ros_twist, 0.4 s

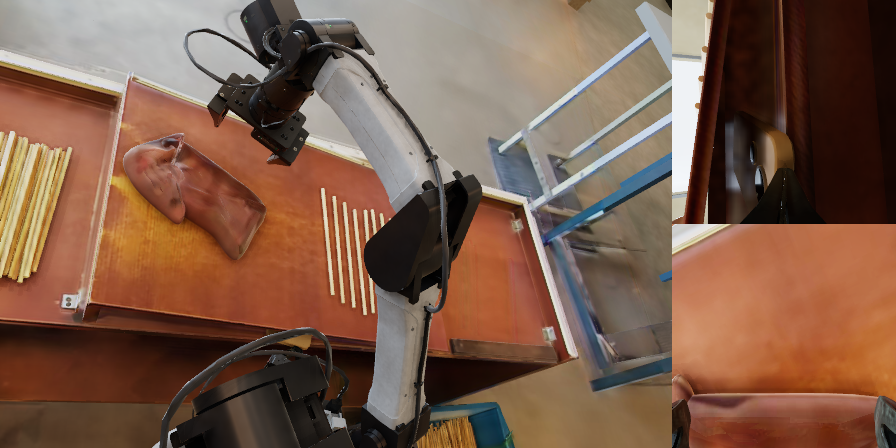R 465 -98 150, 20 -3 -98, -59 -80 -10, 92. L 160 -168 12, 66 -67 -33, -35 11 -93, 0. Camera 7 200 728, 40 -53 -75, -26 -85 47

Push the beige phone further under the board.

right_twist: {linear: {x: 0.000, y: 0.000, z: 0.000}, angular: {x: 0.00, y: 0.00, z: 0.00}}
right_gripper: {position: 0.093}
left_twist: {linear: {x: 0.037, y: 0.012, z: 0.001}, angular: {x: 0.00, y: 0.03, z: 0.05}}
left_gripper: {position: 0.000}
